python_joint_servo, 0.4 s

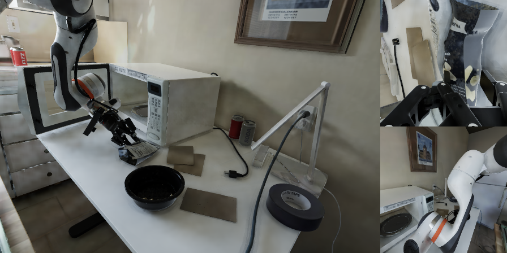R joints 17 43 21 -111 -74 103 64, 526 149 38, 31 -77 -55, -21 51 -83, 45. Camera 76 -520 454, 71 59 -37, 67 -74 10
arm.servo_j([0.290, 0.749, 0.362, -1.940, -1.283, 1.797, 1.121])
arm.gripper.move(0.045)

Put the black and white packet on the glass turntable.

arm.servo_j([0.270, 0.611, 0.400, -2.068, -1.265, 1.826, 1.108])
arm.gripper.move(0.004)
